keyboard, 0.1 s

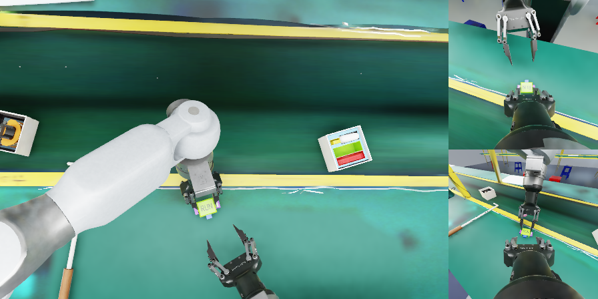R 41 780 -93, -35 71 61, 87 0 50, 66. L 6 840 -27, 12 88 -47, -96 -3 -29, 43. Camera 868, 6 99 13, 100 -6 0

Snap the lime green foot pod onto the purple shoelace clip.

R> a4 f13 w7 e6 L> d2 r1 s1 x43
